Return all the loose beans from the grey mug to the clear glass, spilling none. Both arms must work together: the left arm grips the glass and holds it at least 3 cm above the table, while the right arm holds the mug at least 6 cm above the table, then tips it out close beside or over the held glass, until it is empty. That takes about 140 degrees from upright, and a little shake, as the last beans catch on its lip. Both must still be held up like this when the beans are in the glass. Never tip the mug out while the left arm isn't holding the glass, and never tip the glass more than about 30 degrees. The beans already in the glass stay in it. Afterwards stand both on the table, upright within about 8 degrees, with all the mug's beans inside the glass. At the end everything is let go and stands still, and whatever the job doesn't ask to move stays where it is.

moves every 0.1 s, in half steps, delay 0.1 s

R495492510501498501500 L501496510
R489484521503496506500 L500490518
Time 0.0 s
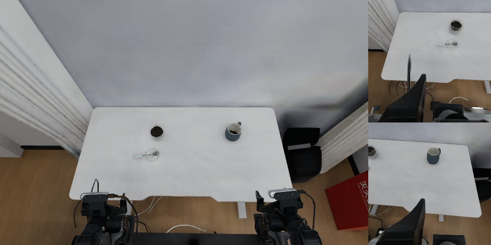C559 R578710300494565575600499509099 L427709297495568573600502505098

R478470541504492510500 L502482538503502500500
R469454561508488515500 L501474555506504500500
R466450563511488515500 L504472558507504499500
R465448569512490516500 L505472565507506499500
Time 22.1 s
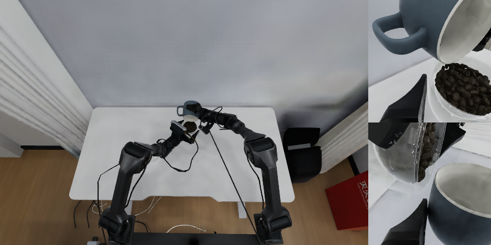C559 R504735410417529548460409487093 L505752397564526573576496435097

R484454482549476504490
R485454481551478505490
R490454480552482507490
R491456478552484507490
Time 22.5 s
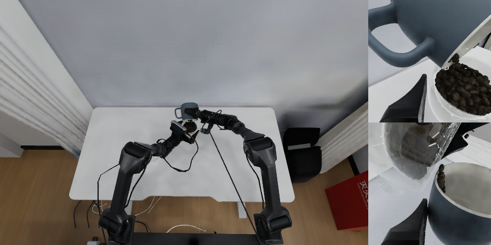C559 R502733407412521542461418458093 L505752397564526573576496435097

R495460477551488508490
R497466476549490507490
R498470474551492505490
R500472473551494505490
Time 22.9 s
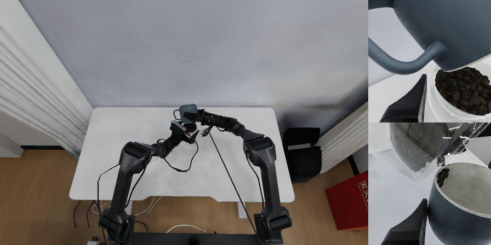C559 R501731403408511539464433434093 L505753397564526573576495435097

R502472479541498506490
R502472485531498507490
R502472479518500508490
R503472470509500510490
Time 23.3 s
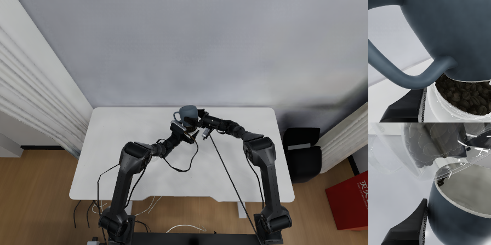C559 R501731401408505538465449421093 L505753397564526573576495435097

R500470497505500512490
R496460528505498512490
R497456508505498512490
R503466476504498510490
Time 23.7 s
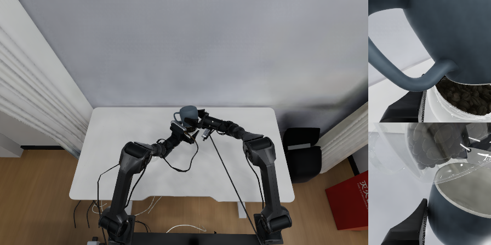C559 R501731401408503539465451420093 L505753397564526573576495435097

R501476483501498507490
R498470510502498509490
R498460518497500511490
R498464510488498511490
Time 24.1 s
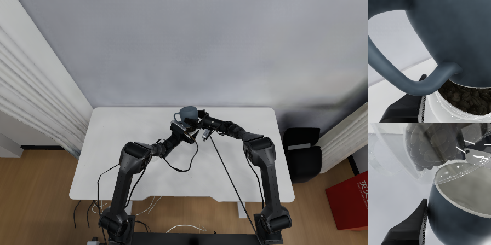C559 R501731400408503538465450421093 L505753397564526573576495435097

R500474508473498511490
R499476514461500511490
R502474520457504512490
R502474523456506511490
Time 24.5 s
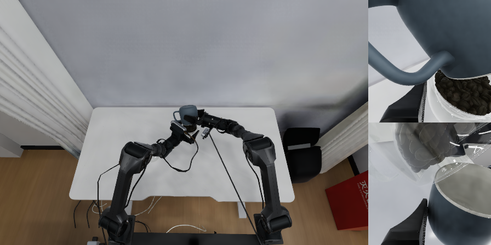C559 R501732402408507538466437430093 L505753397564526573576495435097

R505472523456508511490
R506470524457510512490
R507468523457514512490
R507466523458516513490
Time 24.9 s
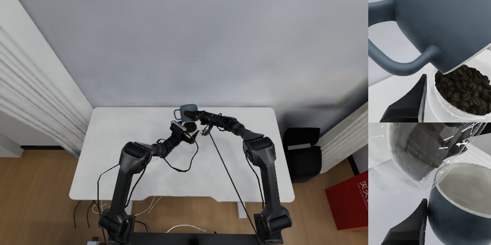C559 R501734406410517541463420452093 L505753397564526573576495435097

R509466522458518513490
R509466519458520513490
R510466518461522514490
R512468516461524514490
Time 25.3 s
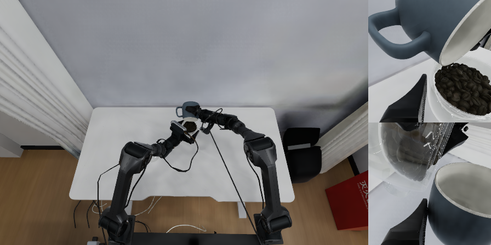C559 R504735410415525546461410478093 L505753397564526573576495435097

R509470513464524514490
R508472509465524515490
R503474503475518512490
R503474500477518513490
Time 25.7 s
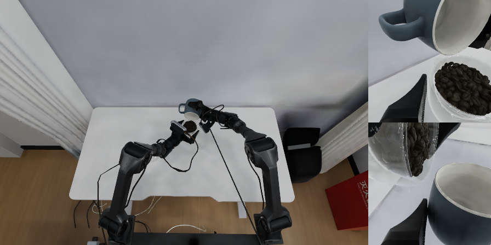C559 R507735413422532553463407502093 L505753397564526573576495435097

R506474500477518513490
R504472499481514512490
R501470499487512509490
R500470497490510509490
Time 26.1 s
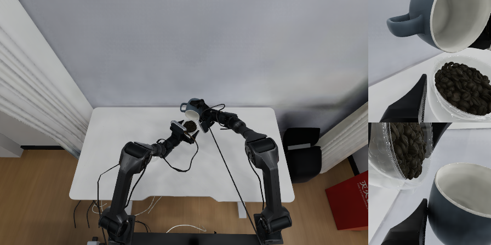C559 R509735413426537556467407518093 L505753397564526573576495435097

R497470497494506508490
R493470495498502507490
R493470495501500507490
R493468495503500506490
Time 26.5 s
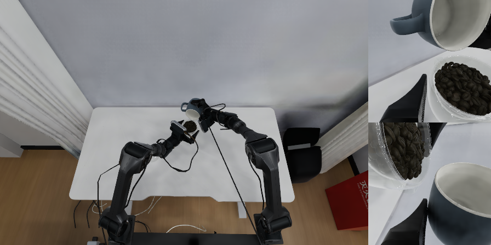C559 R510736414428539558469408523093 L505753397564526573576495435097

R493468495503500506490
R492468497503500506490
R492466497503500506490
R492466497503500506490
R492466497503500506490
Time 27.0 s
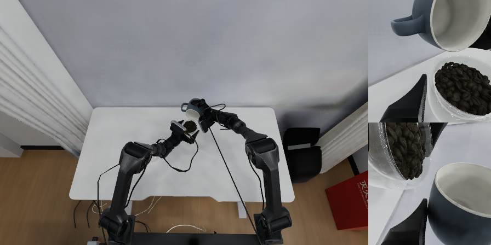C559 R510736413428539558469408523093 L505753397564526573576495435097

R492466497503500506490
R490466495503500506490
R490466495504498507490
R492466497502498509490
R492466497503498506490
R492466497501498507490
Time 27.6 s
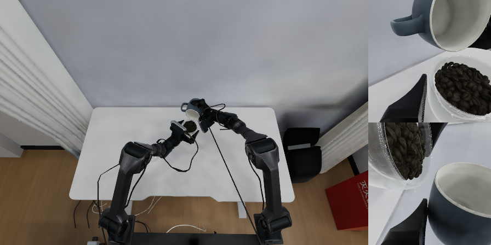C559 R510736413429539558468408523093 L505753397564526573576495435097

R492466497502498509490
R492466497504500507490
R493464498504500507490
R492466497504500507490
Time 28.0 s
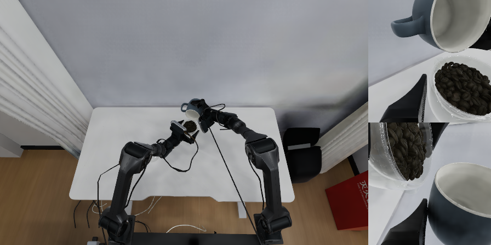C559 R510736413428540558468408523093 L505753397564526573576495435097

R492466497504500507490
R492466497504500507490
R492464497502500509490
R492464497502498509490
